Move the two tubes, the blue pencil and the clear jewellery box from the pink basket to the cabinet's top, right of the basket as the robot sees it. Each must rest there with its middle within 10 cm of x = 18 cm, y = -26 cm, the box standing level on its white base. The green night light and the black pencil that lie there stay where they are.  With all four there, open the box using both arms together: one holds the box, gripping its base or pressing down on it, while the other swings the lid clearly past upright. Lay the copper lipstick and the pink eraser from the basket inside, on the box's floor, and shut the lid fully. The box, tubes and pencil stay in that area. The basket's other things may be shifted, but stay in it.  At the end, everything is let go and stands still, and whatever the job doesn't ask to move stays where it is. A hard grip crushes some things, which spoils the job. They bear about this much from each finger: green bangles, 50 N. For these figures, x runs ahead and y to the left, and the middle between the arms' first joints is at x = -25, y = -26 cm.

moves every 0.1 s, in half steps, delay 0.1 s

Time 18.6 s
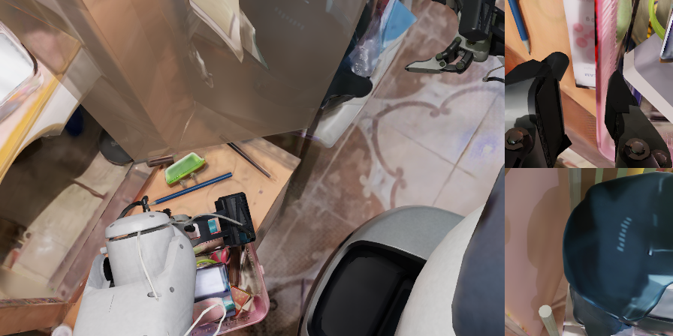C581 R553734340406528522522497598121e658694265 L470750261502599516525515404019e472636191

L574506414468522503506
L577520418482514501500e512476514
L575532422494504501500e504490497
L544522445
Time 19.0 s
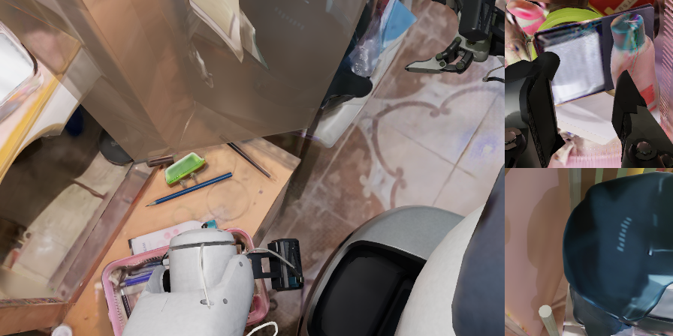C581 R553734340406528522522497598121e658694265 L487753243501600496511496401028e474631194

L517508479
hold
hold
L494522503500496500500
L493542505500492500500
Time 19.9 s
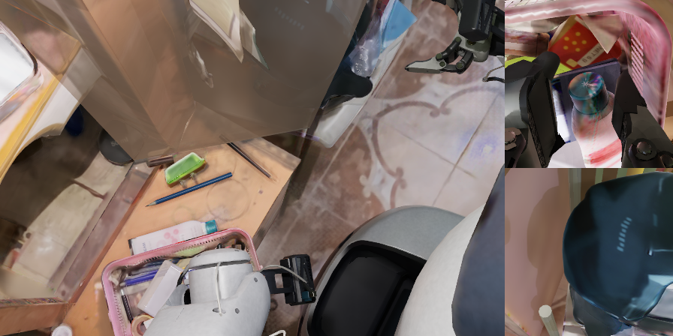C581 R553734340406528522522497598121e658694265 L491762239502600495514495401025e473636196

L498502500500500500487
L498502500500500500487
L498500500500500500487
L496488503
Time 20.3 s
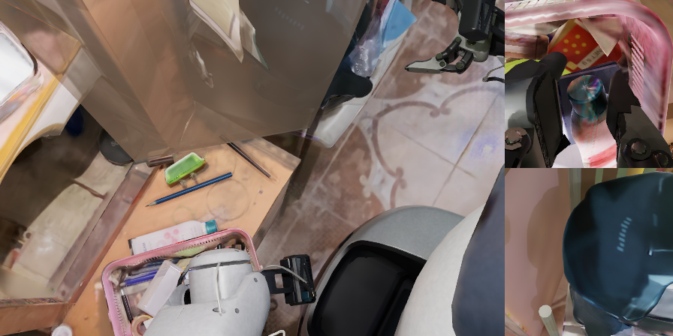C581 R553734340406528522522497598121e658694265 L491762239502600495514495401021e473636196

L497474507500504500490
L494456515
L495446521500500500490
L494440525
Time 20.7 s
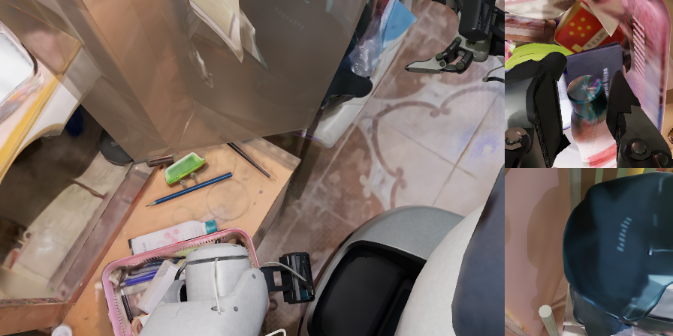C581 R553734340406528522522497598121e658694265 L490757240502600494513494401021e474633195

L494440525502498502490
L496464517
L499486506
hold
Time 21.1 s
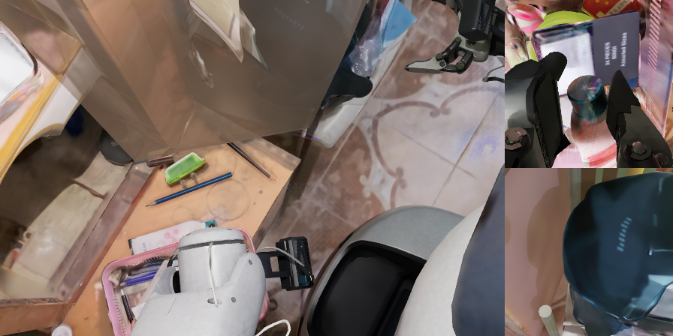C581 R553734340406528522522497598121e658694265 L488748244501600495514495401021e476627194

hold
L498498543503498504490
L495500588507496507490
L493502614511496508490
L493504612511496508490
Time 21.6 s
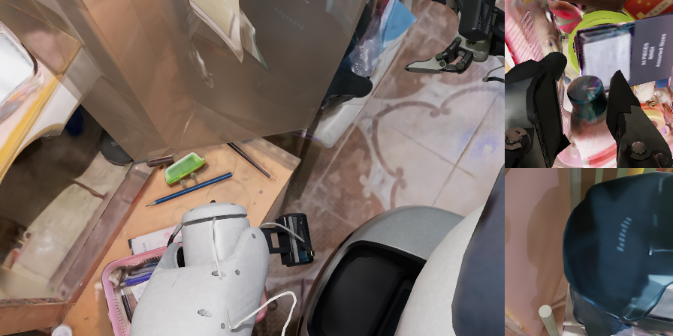C581 R553734340406528522522497598121e658694265 L488748255498600498517499401021e478628202

L493502612511496508490
L495502614511496508490
L496536592507498507490
L496570569505498503490
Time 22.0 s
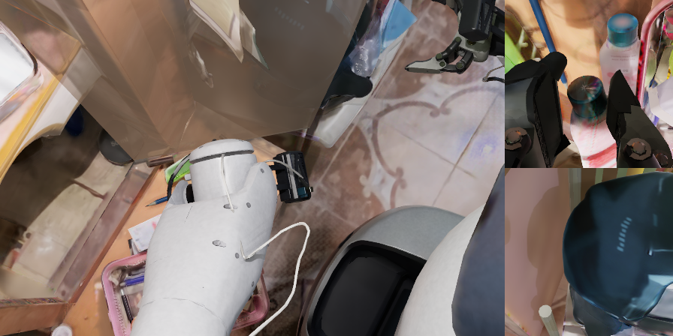C581 R553734340406528522522497598121e658694265 L486749277492600505519507402021e482634214

L499596535502490500490
L500602514500484500490
L502576500498490500490
L504546499
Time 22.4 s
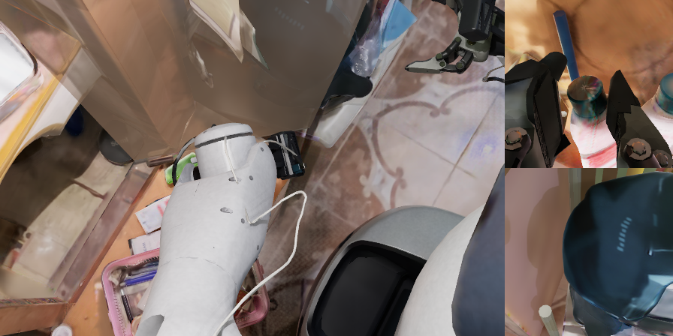C581 R553734340406528522522497598121e658694265 L485764284490599506525509404021e484647223

L500518502502500500514e495522497
L500508500500500500508e495512495
L502502500500498500506
hold
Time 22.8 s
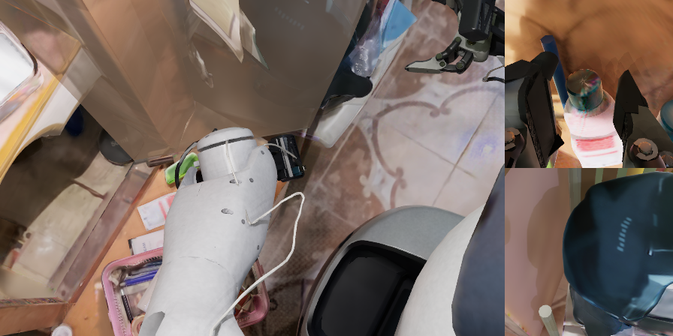C581 R553734340406528522522497598121e658694265 L485770283490599506526508404029e484652223

hold
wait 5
L502466498
L501432494
L489410481502498500509
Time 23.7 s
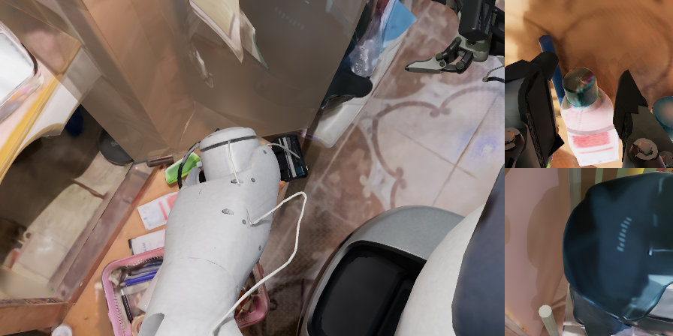C581 R553734340406528522522497598121e658694265 L487766283490599506527508404029e483649222

L484410464502494500509
L466442448501476496509
L453472444503460491500
L440492434502454490505e462502421
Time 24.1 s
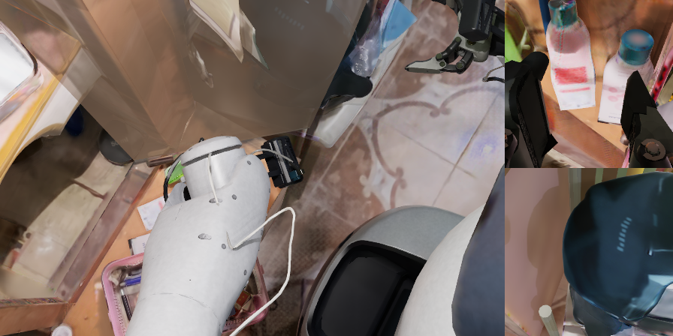C581 R553734340406528522522497598121e658694265 L483753275493600506538508408039e479638212

L437498431502454490500e463510417
L439502432502452488505
L443502432500454488500
L439500430500454490505
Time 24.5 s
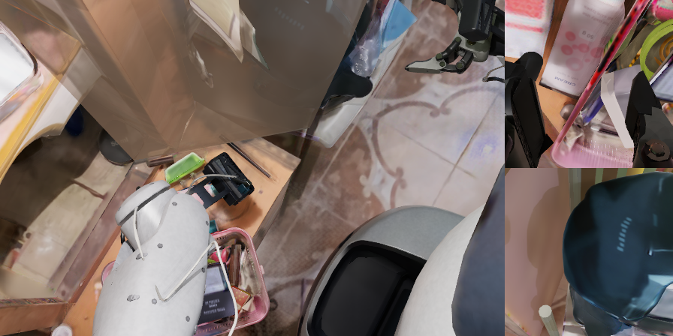C581 R553734340406528522522497598121e658694265 L472752262499600506567505426044e473639197

L437500431499454490500
L458504419499466494500e488512421
L480512410500478498500e491512412
L504512443499490496500
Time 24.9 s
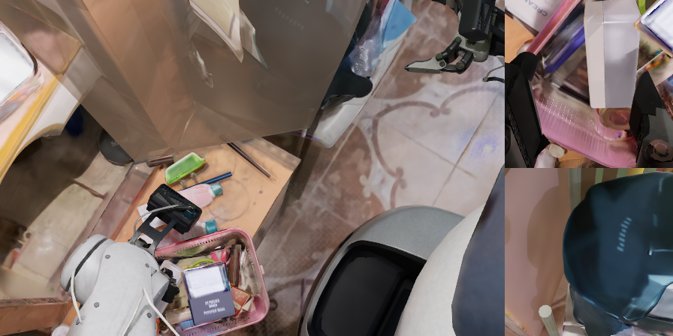C581 R553734340406528522522497598121e658694265 L462752250503600507583501445048e471640185

L503504479
hold
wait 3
L498536500
L498574500
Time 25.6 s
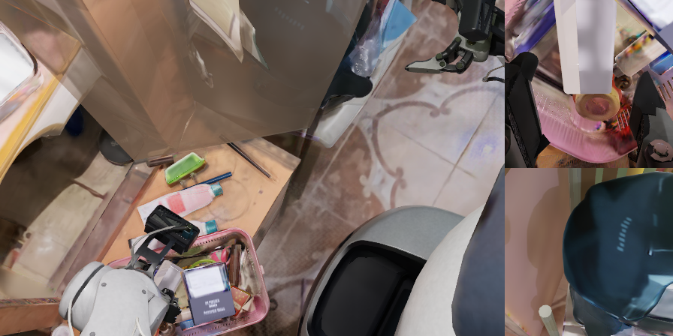C581 R553734340406528522522497598121e658694265 L463755243504600507586500449048e470641179

L501576496
L501554496
L498524500500498500479
L500508498500500500479e499512496
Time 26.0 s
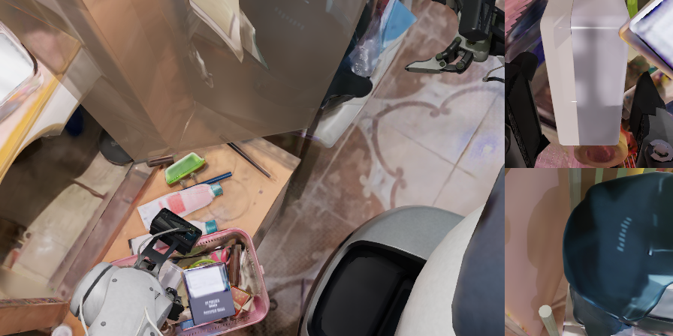C581 R553734340406528522522497598121e658694265 L463766243504600507586500448045e469648182

L498502500500500502486
L500502500500500500488
L500502500500500500488
L500502500500500500488
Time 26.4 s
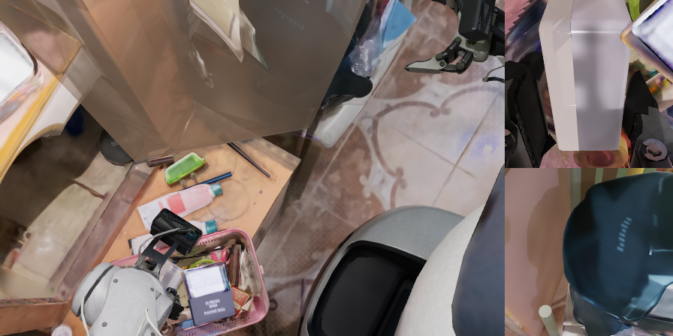C581 R553734340406528522522497598121e658694265 L463767243504600507586500448040e469649182

L496486499
L493470497
L494446501
L499432506
L504422512
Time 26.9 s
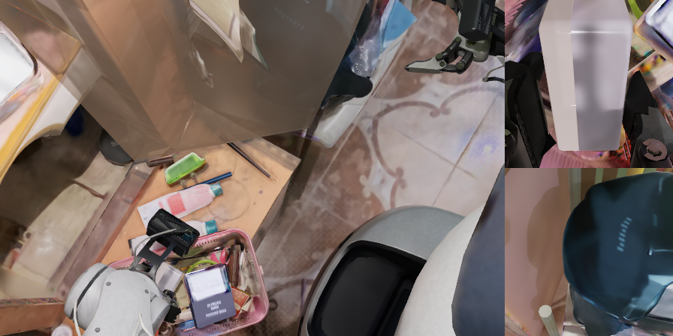C581 R553734340406528522522497598121e658694265 L462760242504600506586499449040e469645180

L508418513e506466473
L503448510e503484479
L501480508
hold
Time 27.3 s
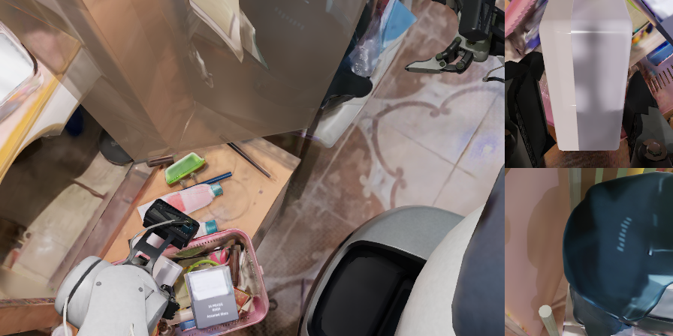C581 R553734340406528522522497598121e658694265 L463748244504600507586500449040e470640176

hold
L525492535506494513490
L549484570514490528490
L572480588517494530490
L567482585517494532490
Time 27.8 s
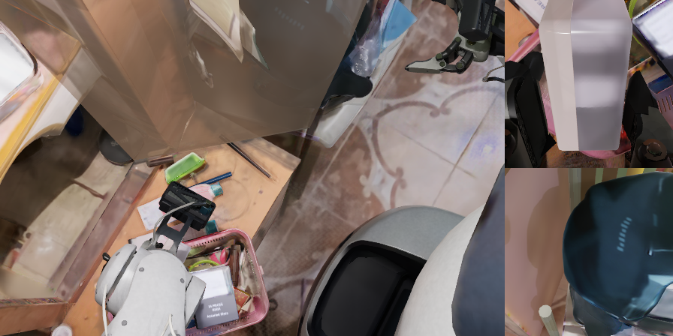C581 R553734340406528522522497598121e658694265 L468746253490599513588515455040e471639181

L565482585517494532490e502520570
L569484583517494530490e508530580
L567502581521494531490
L564520573521494535490
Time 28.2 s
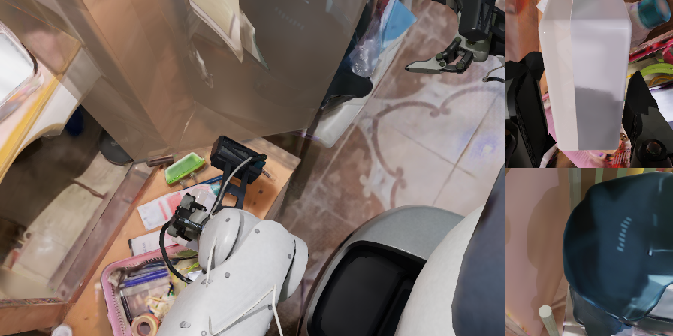C581 R553734340406528522522497598121e658694265 L479743271465590524584542466040e472643196

L551556545516494536490
L537582529514492538490
L535594507506486542490
L548594499502482542490e587636594
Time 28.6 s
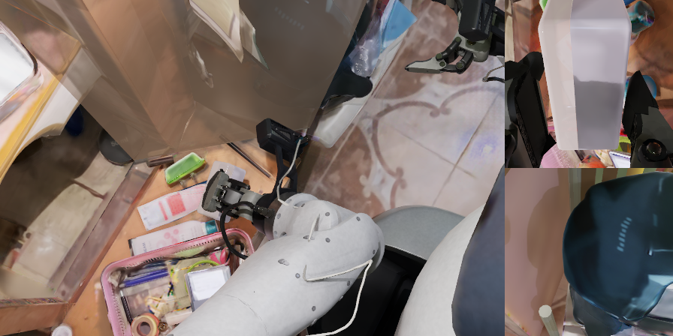C581 R553734340406528522522497598121e658694265 L487753279439573530571567480040e481653219

L536562501502490524490e550610539
L521544495501492506490e519566505
L506524499
L498516502
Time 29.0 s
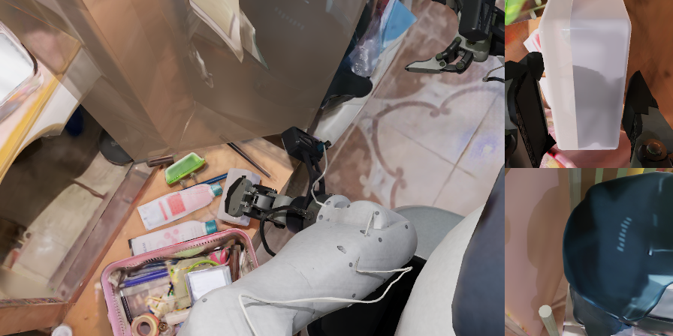C581 R553734340406528522522497598121e658694265 L492764279427564526562577484040e491669229

L492502503500502500521
L486488504500502500521
L488486504500500500516
L496494503
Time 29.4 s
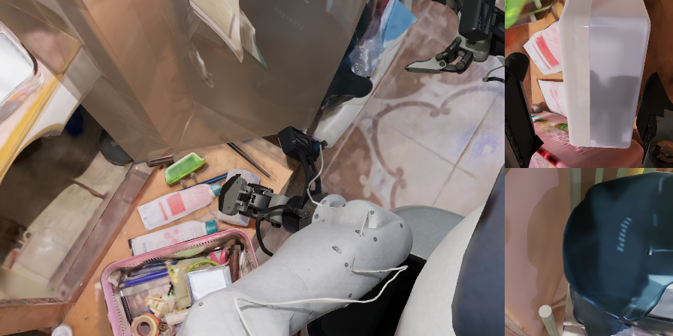C581 R553734340406528522522497598121e658694265 L490764280428564527562577484058e490670228

hold
hold
hold
R488514473522488499488 L510502499499500496493
R476526447544476497488 L518506495499500492493
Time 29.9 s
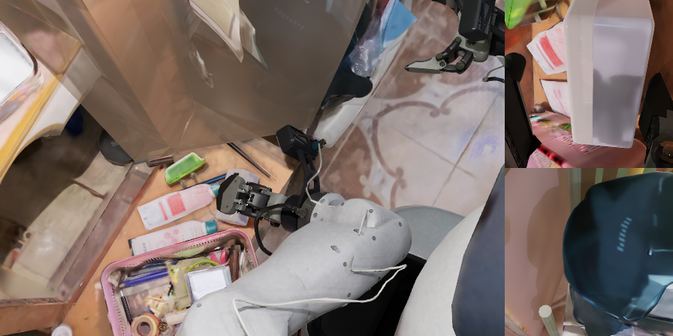C581 R552734339406527521520493598119e658694265 L491764280428564526562577484059e490669228

R470534436548474499480 L521508495499500490488
R470534436550474499486 L523510492496500488492
R470534432551474501480 L527504492497502478495
R470534432551472501486 L529496490499502466500
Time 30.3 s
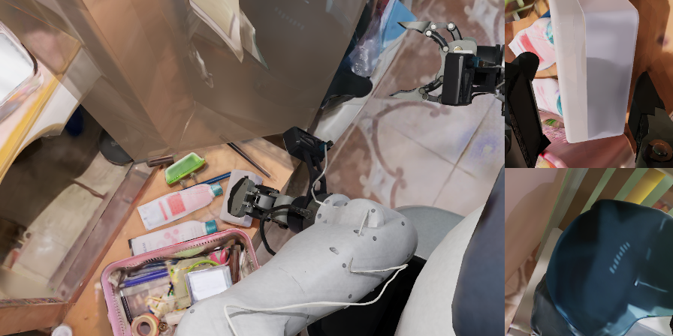C581 R547740327403522514502456590096e657695264 L495765279433570526568571482047e488670225

R472536431551474502480 L517488493506508461500
R470534432551474504486 L508482499514512459500
R470534432551476504480 L501480496516512459505
R470532434552476506487 L500478498516512459505
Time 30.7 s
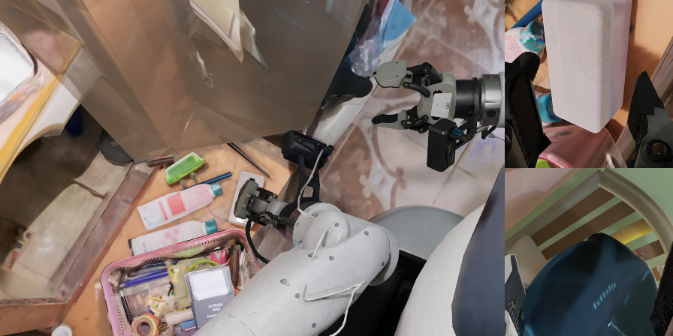C581 R542746316402518505490428568075e657696267 L499763278454583533582554479046e478670211

R470534432552476508481 L498480498516512457506
R470534434552478508487 L494482499516510457500
R466532436552480510480 L488490498516506457500
R463530441552480512486 L484496500518502459500
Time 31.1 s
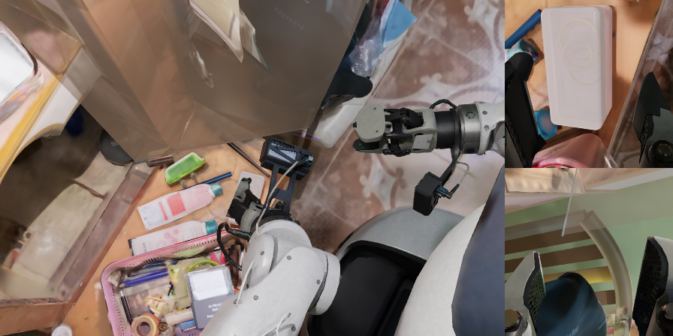C581 R535753301401513493486405527050e654702270 L500759279489588547593526473053e471670187

R447524445540488512486e472538518 L476504502516500457500e507526424
R434520449528494512492e479538560 L474508502514500457500e510528442
R416510452514498510500 L476508502509496476500
R404506456503500508500 L486506498503496493500
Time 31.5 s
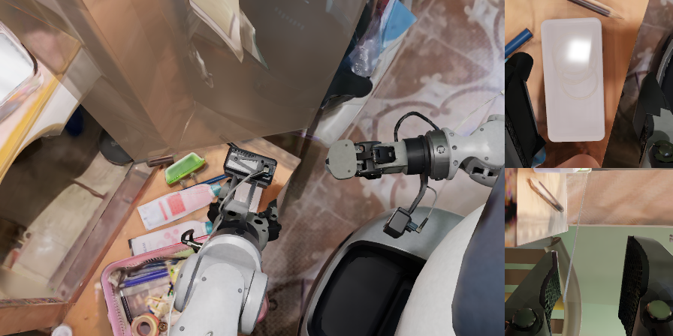C581 R523758291401507491493400500034e648709276 L498758279515581556596501472053e472674174

R408500463501500506500e446548597
R417500472503498504500e441542567
R454498487
R483498494
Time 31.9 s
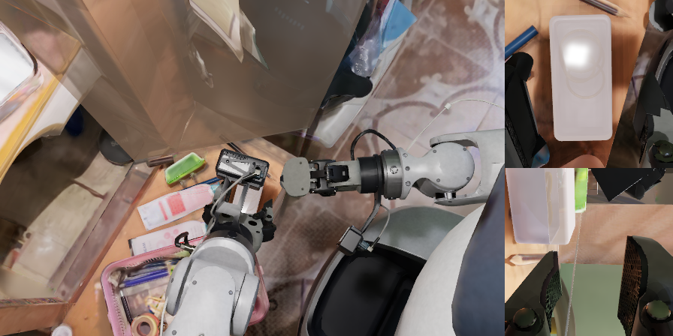C581 R508759285400504492496400500033e640717292 L497759279516580557596500473053e472674172

hold
hold
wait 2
R486500504 L496522501
R473500506500498500500 L494542503500498500500
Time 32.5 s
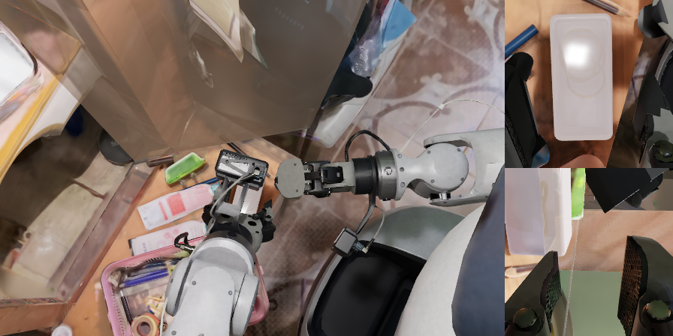C581 R505759285400504491496400499033e638718293 L497759280516580558596500473053e472675172

R478498503e479508537 L498542500
R492498499e488500544 L504528499
L502512500498500502483
L502506500498500500483
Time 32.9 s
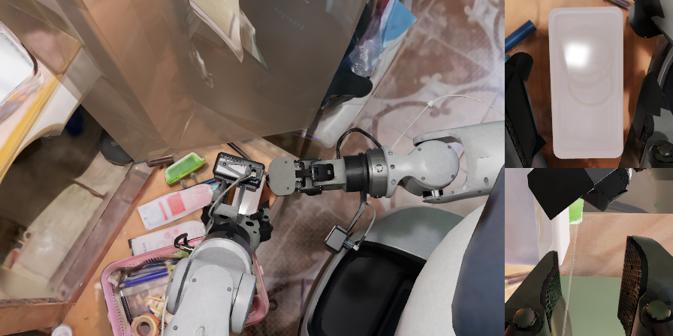C581 R502758285400504491496400499033e635719298 L496765280516580558597500474053e473678174

L500502500500500500489
L500500500500500500494
L502500500500500500494
L502502500500500500494
L500498500496500484504
L500496500491500469500
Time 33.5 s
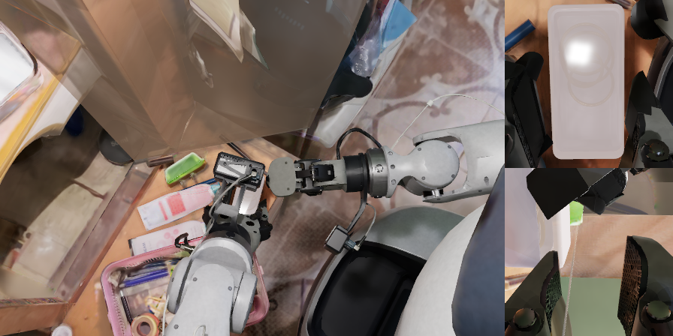C581 R502759285401504491496400499033e635719299 L496766280518580557597497474043e473678174

Re492496529 L496494501490500463500
Re491496538 L494494501490500463500
L494494503490498463500
L495494505488498463500e508522525
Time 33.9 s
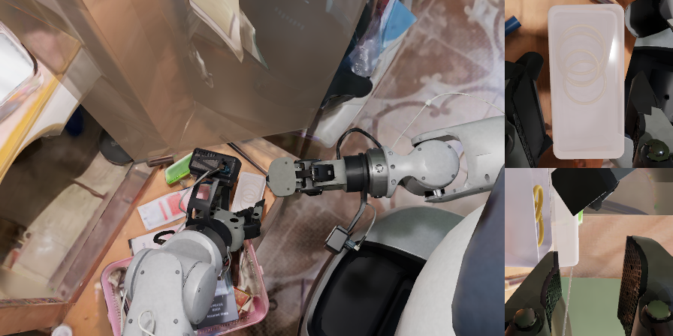C581 R502758285401504490497400499033e634719303 L497764279539577551592470475043e473678177

L493498505493500479500e506518515
Re493496523 L493500505499498494500
Re493496523
hold
